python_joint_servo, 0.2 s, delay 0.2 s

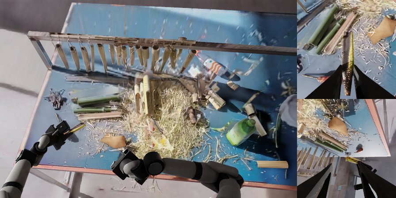R joints -39 22 -62 -134 -89 -59 -73, 327 142 206, 54 39 -74, -73 66 -19, 50. L joints -39 80 -56 -83 43 -15 -38, 468 400 136, 56 -48 -67, -77 -60 -21, 21. Camera 42 20 1220, 49 0 -87, 1 -100 0
right.servo_j([-0.689, 0.392, -1.083, -2.336, -1.561, -1.022, -1.280])
right.gripper.move(0.050)
left.servo_j([-0.685, 1.398, -0.975, -1.447, 0.751, -0.255, -0.663])
left.gripper.move(0.021)

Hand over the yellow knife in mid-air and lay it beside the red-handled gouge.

right.servo_j([-0.706, 0.397, -1.094, -2.328, -1.546, -1.007, -1.282])
left.servo_j([-0.650, 1.366, -0.957, -1.383, 0.941, -0.142, -0.499])
left.gripper.move(0.000)
